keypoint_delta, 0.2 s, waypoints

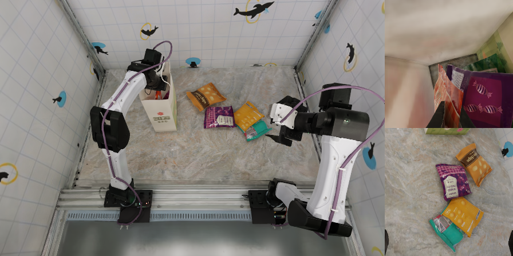R 240 594 354, -52 69 49, 26 -42 87, 96. L -181 763 656, 4 87 49, 99 4 -16, 7. Camera 943, -3 87 49, 100 3 0

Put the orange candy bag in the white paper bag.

R500500500500500500500500500 L499502496489502499504502496
